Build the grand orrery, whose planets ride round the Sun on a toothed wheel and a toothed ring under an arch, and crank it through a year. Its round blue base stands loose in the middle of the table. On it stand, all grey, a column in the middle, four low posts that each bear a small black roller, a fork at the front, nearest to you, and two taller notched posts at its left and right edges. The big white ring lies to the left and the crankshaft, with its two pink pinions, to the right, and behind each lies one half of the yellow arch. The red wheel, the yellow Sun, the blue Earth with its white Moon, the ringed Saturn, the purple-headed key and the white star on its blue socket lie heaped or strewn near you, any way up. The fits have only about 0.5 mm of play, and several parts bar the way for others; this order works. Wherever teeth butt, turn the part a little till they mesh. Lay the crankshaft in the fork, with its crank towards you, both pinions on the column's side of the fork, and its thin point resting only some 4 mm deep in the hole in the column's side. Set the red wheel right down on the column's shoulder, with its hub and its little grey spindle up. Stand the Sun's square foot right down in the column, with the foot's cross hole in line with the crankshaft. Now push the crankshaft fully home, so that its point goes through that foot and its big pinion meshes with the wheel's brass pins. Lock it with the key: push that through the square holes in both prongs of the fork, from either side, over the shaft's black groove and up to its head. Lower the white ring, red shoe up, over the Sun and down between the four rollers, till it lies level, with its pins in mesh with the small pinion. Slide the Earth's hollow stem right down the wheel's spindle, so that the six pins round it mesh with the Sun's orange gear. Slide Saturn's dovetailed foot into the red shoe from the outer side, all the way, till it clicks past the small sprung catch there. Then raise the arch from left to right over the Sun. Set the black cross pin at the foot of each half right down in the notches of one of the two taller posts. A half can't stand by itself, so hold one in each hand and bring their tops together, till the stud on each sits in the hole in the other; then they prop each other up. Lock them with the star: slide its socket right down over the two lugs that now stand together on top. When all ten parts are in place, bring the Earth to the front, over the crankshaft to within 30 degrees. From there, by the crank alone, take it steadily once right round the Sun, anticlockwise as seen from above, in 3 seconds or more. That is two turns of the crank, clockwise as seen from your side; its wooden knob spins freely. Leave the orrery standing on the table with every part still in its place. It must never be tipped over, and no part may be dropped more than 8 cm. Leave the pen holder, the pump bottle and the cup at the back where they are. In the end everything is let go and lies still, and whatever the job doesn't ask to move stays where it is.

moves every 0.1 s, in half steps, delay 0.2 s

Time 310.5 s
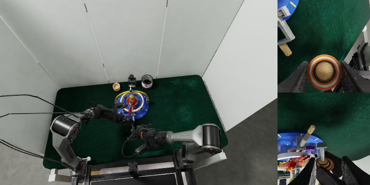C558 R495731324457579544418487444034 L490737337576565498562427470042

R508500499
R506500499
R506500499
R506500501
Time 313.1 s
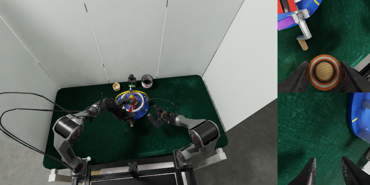C558 R536748357480585548439451562034 L488737342546589496586454476042

R448496479470526573500 L489488533534464546490
R448498475464526573500 L489488533540462540490
R450496477461524570500 L490486535547462533490
R452494477457522568500 L492484535554462526490
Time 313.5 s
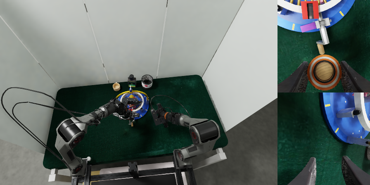C558 R530747356455577545472440575034 L486736345517598514598485488042

R454494477453520568500 L492484537558464520490
R454494477449518565500 L492490537561468512490
R456492477447516565500 L492494539562472506490
R458490482446512561500 L495510544544482503490
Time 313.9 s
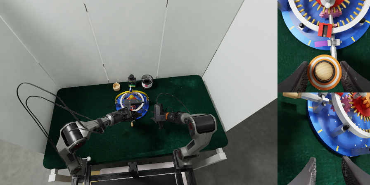C558 R523746354435566537503453588034 L485733349497590544600501505042

R459486488448510559500 L497524546528490501490
R469484491455508550500 L501522532512496501490
R477484490464506540500 L502516518
R487486493477502526500 L501508510
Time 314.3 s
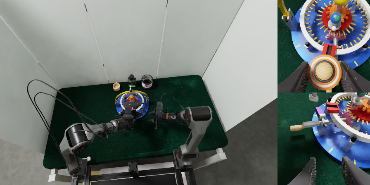C558 R517746351419552526521484596034 L484734355490577563599501515042

R492490495488500517500 L501506508
R496494498495500510500 L501504508
R496496498497500508500 L501504506
R498496498497500506500 L502502504
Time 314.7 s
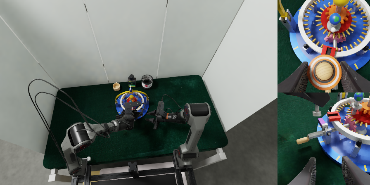C558 R515745350414545523524498597034 L484736356490576564599501515042

R496496498497500506500
R498496498
hold
hold
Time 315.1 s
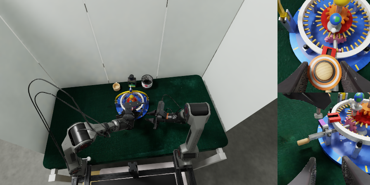C558 R514744350413543522524499597034 L484736357490576564599501515042

hold
hold
L502504502506498501490
L504510504510496503490
L502508502508496503490
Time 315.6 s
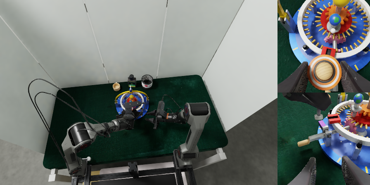C558 R514744350412543522524499597034 L484736357490576564599501515042

L500510502509496507490
L498510502511494507490
L496508502509494507490
L496502500506496505490
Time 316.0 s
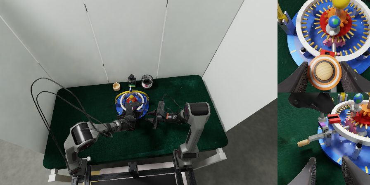C558 R514744350412543522525500597034 L485738358488573567598500517042

L496498498504498504490
L496496496
L496496496
L496498496
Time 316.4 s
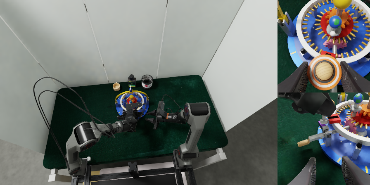C558 R514744350412543522525500597034 L485739359486571569598501519042

L496498498
hold
hold
hold
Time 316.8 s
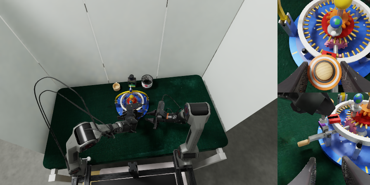C558 R514744350412543522525500597034 L484739359485570569598502519042

hold
L498502502498496502490
L497502506498492502490
L497502506498492502490
L495502506496494502490
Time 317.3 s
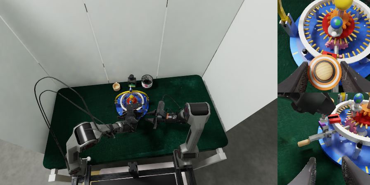C558 R514744350412543522525500597034 L484739359484570569598503520042

L495502506
L497502506
L495502506
L495504508
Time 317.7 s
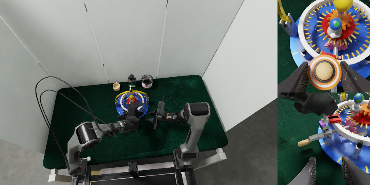C558 R514744350412543522525500597034 L485738359482571569598503522042

L493502509
L493502511
L493502511
L495502512
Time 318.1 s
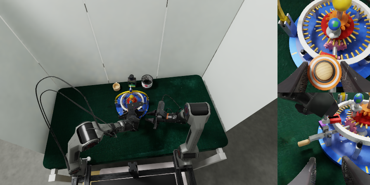C558 R514744350412543522525500597034 L485739360482571568598504522042

L495500512
L493500511
L493500511
L493500511
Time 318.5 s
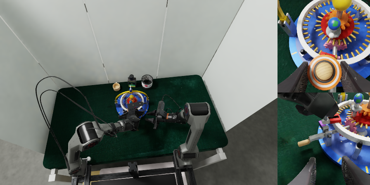C558 R514744350412543522525500597034 L485739360482571568598504522042

L493498511
L493498511
L495500510
L495498510
L495498510
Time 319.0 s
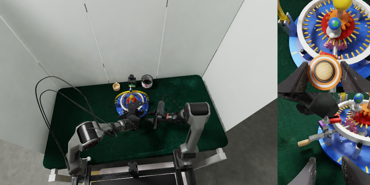C558 R514744350412543522525500597034 L485739360482572567597504522042

L495498508
L495500506
L498500504
hold
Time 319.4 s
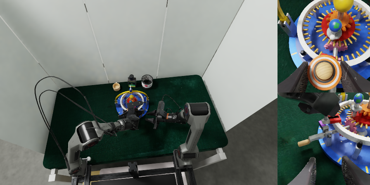C558 R514744350412543522525500597034 L485739361482572567597503523042

hold
hold
hold
L501498490502500500490
L502496482504498500490
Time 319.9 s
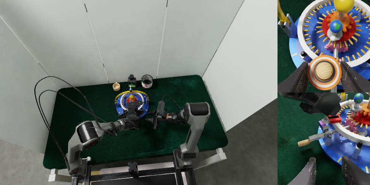C558 R514744350412543522525500597034 L485739361482572567597504523042

L502496480
L498496476508498505490
L501496472509498507490
L501498472509498507490
L502504476
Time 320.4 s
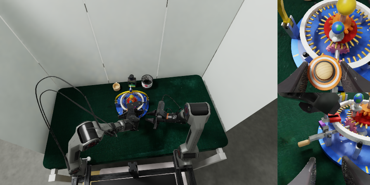C558 R514744350412543522525500597034 L484738361479569570597504525042

L504508480498500502490
L504508482
L506508484
L507506487494502501490
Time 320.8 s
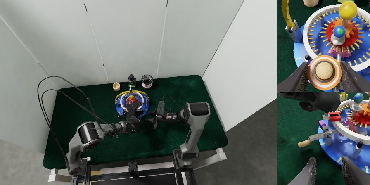C558 R514744350412543522525500597034 L483737361477565572596504527042

L507506487494502501490
L508506485494502501490
L508506483
L508506483
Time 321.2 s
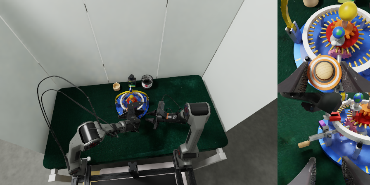C558 R514744350412543522525500597034 L483738362477565572596505526042

L508506481
L506506481
L506506481
L506504484
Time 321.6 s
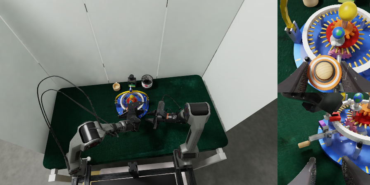C558 R514744350412543522525500597034 L483738362477566572596505527042

L505502488
L505500492
L502500496
hold
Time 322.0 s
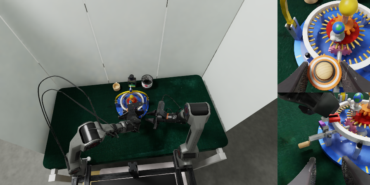C558 R514744350412543522525500597034 L484738361476567570596506527042

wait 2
L499498492502504500490
L500498484
L501498486502504498490
L501498490502508498490
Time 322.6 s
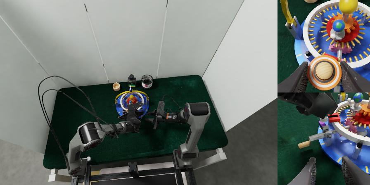C558 R514744350412543522525500597034 L483739359477567570596507526042

L497500492502510498490
L500500500502510498490
L503502508502506496490
L507500513
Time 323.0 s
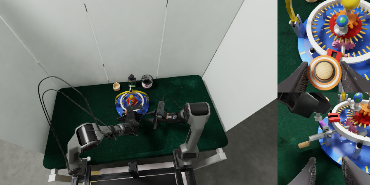C558 R514744350412543522525500597035 L482738357478566571597508523042

L507500515
L507500511
L505500511
L505500511
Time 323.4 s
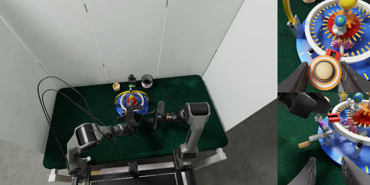C558 R514744350412543522525500597035 L482738357479566572598507521042

L505500511
L507500509
L505500507
L506500505
L504502504
hold
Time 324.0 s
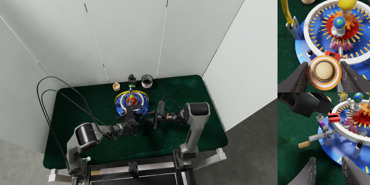C558 R514744350412543522525500597035 L483738358481566573598506520042

hold
hold
hold
hold
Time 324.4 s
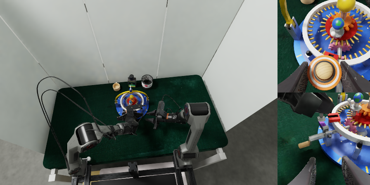C558 R514744350412543522525500597035 L483738359481566573598506520042

hold
L504500500502502504490
L506500503505506509490
L503498506505504509490
L497496508503502506490
L496496504
L494496501
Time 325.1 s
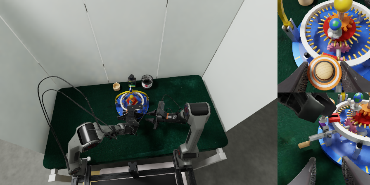C558 R514744350412543522525500597035 L484739360481565574598507519042

L496496500
L494496499
L494496499
L496498500
L496498500
hold
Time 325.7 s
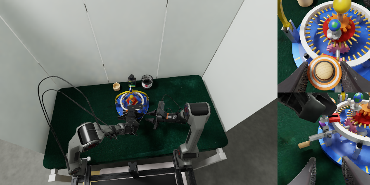C558 R514744350412543522525500597035 L484739360481564574598508518042

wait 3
L500500502
L500500504
L501500506
L501500506
L501500508
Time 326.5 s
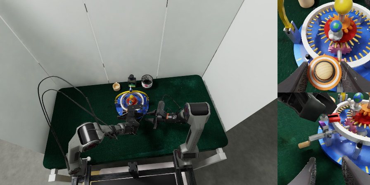C558 R514744350412543522525500597035 L483738360480564574598509518042

L501502508
L501502510
L501502510
L501502508
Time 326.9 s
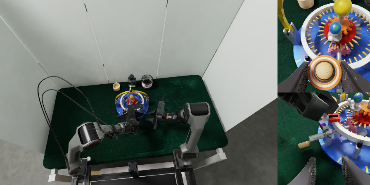C558 R514744350412543522525500597035 L483738361480564574598509518042

L501502506
L502502504
L502502504
L502502504
L502502504
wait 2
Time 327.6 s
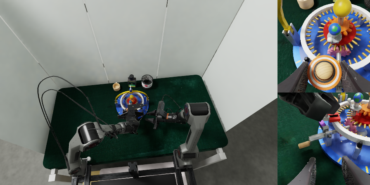C558 R514744350412543522525500597035 L484738362480564574598509518042

hold
L499502506
L501502510
L501502512
L502502516
L502502518
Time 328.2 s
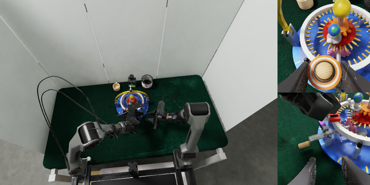C558 R514744350412543522525500597035 L484738362480564574598509518042

L504502519
L504502519
L506502519
L506502519
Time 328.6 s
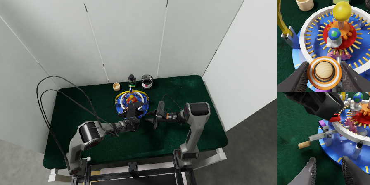C558 R514744350412543522525500597035 L483738364479564574598510519042

L508502519
L509500515
L507500513
L507500513
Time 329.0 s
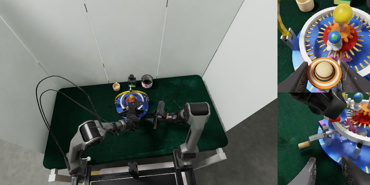C558 R514744350412543522525500597035 L483739365478564574598511519042

L507500513
L507500513
L507500513
L507500513
L507500513
L507498513
L507500513
L507500513
L507500513
L507500513
L508498505
L508498499
L506498497
L507500493
L505500488
L504500484
L504500480500502498490
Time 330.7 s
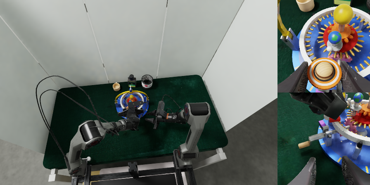C558 R514744350412543522525500597035 L483739365478564574598510520042

L502500476
L501500472
L499500468
L499500468
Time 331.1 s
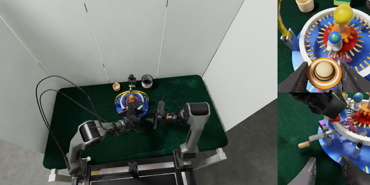C558 R514744350412543522525500597035 L483739365479563575598510519042

L498502464
L498500460
L498500466
L497498474
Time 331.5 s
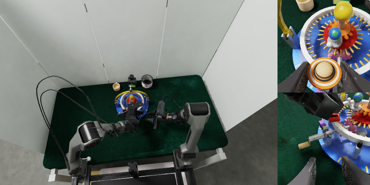C558 R514744350412543522525500597035 L483739363480563575598510518042

L496496479
L496494481
L498494482
L498494482
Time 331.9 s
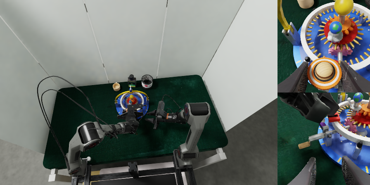C558 R514744350412543522525500597035 L483739361480564574598510518042

L498494484
L497496488
L497498492
L498500496
hold
